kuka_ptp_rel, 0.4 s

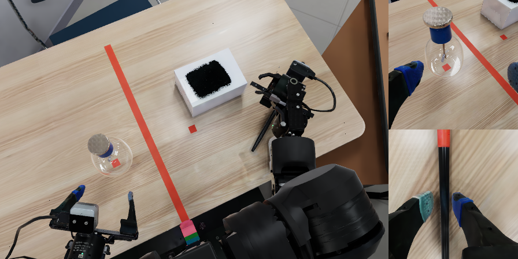R joints 11 13 26 65 13 -27 -61, 252 -350 17, 15 -24 -96, -84 -55 0, 20. L joints 46 -33 1 115 -15 -16 -5, 200 120 164, 78 -50 -38, -54 -84 0, 93. Camera 43 -4 872, 27 -13 -95, -43 -90 0

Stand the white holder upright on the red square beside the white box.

R: PTP_REL {A1 -16.65, A2 1.34, A3 0.16, A4 30.09, A5 2.69, A6 8.88, A7 -14.52}
R: GRIP(65.6)
L: GRIP(93.4)
